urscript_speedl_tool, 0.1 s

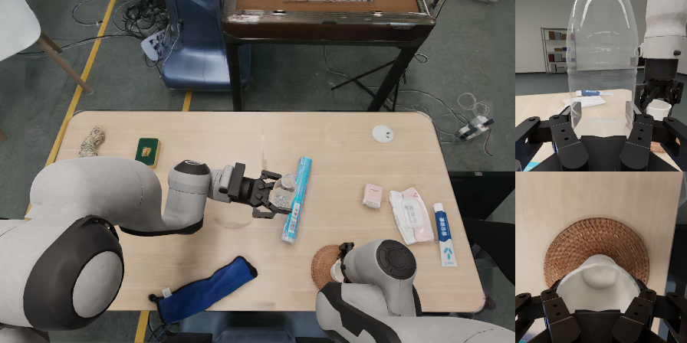R 244 838 57, 0 100 0, 2 0 -100, 66. L 85 731 238, 98 2 -21, -21 0 -98, 54. Camera 891, 0 91 40, 100 0 0

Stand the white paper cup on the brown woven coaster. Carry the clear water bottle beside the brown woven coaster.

speedl(in_tool([-0.005, -0.002, 0.002, 0.00, 0.00, 0.00]), a=5) # right
rq_move(57) # right
speedl(in_tool([-0.022, -0.001, 0.120, -0.13, -0.02, 0.01]), a=5) # left
rq_move(94) # left
